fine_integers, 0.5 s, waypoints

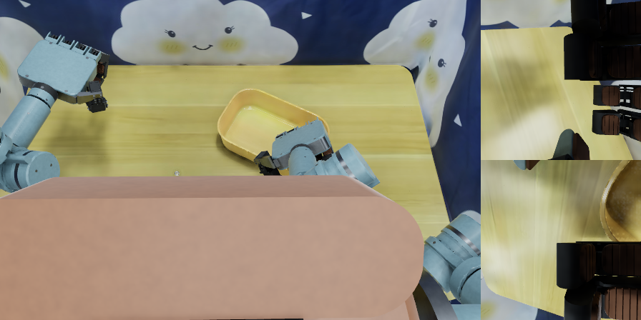R 352 -158 60, -55 -36 -76, -81 44 38, 145, tips -77 -43 123, -129 -209 86, -99 -215 89, -14 -81 61, 5 -92 51. L 508 274 167, 2 15 -99, 100 9 4, 21, tips -72 82 101, -70 109 105, -48 122 106, -12 82 60, 8 91 52. Camera 8 -14 846, 44 -2 -90, -1 -100 1
35230,-15754,6018,13704,-20028,-179,14500,-7719,-4338,12335,-12897,-20878,8561,-9902,-21484,8884,-1408,-8135,6136,533,-9164,5142,50769,27365,16703,-20489,-22554,-1963,2079,-7209,8198,10062,-6998,10941,10544,-4812,12226,10601,-1206,8184,5960,827,9127,5188

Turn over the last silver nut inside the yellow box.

34914,-16172,7603,13501,-20250,-788,14496,-7695,-4364,12326,-12742,-20667,8834,-9860,-21420,8954,-1408,-8143,6155,535,-9180,5194,50778,27379,16696,-20483,-22561,-1965,2147,-7229,8235,10031,-6979,10890,10514,-4808,12216,10595,-1208,8207,6015,828,9132,5207
